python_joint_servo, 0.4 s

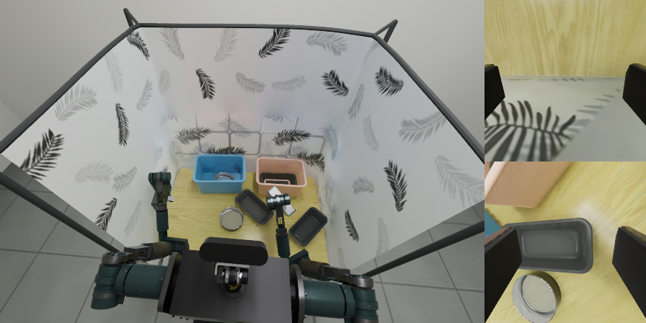R joints -72 111 64 -116 155 -116 -120, 459 -183 248, 43 0 -90, -65 -69 -31, 58. L joints -112 -103 91 -113 17 133 96, 429 431 173, 3 1 -100, -100 -2 -3, 80. Camera -96 -26 1281, 62 4 -78, 8 -100 1
right.servo_j([-1.260, 1.946, 1.115, -2.018, 2.700, -2.025, -2.098])
right.gripper.move(0.058)
left.servo_j([-1.962, -1.801, 1.583, -1.966, 0.305, 2.319, 1.675])
left.gripper.move(0.080)

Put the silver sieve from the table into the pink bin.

right.servo_j([-1.335, 1.899, 0.766, -1.782, 2.647, -1.814, -2.041])
right.gripper.move(0.047)
left.servo_j([-1.963, -1.797, 1.581, -1.970, 0.304, 2.321, 1.678])
left.gripper.move(0.079)
